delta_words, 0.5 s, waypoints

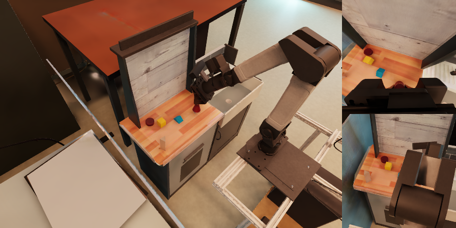R 119 662 636, -61 73 32, 47 0 88, 28. Camera 735, 0 76 65, 100 0 0

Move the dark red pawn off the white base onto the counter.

R left 16 up 46 away 2 tipaway 3 ccw 1 tipleft 3 close 28
